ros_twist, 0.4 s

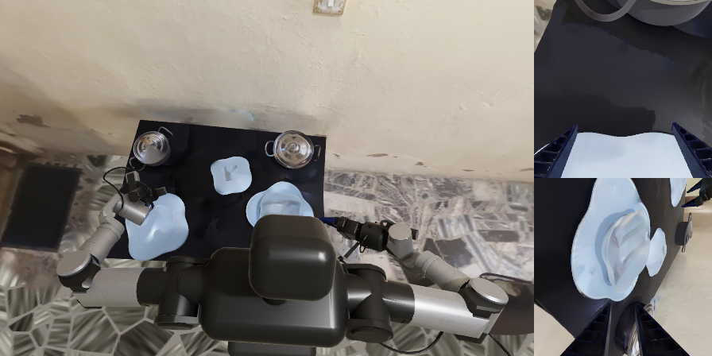R 240 -182 127, 26 79 -56, 18 53 83, 26. L 340 531 35, 47 18 -87, 37 -93 1, 100. Camera 35 13 1234, 31 2 -95, 5 -100 -1

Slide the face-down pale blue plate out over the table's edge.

right_twist: {linear: {x: 0.000, y: 0.000, z: 0.000}, angular: {x: 0.00, y: 0.00, z: 0.00}}
right_gripper: {position: 0.026}
left_twist: {linear: {x: 0.001, y: 0.000, z: -0.023}, angular: {x: 0.00, y: 0.00, z: 0.00}}
left_gripper: {position: 0.100}
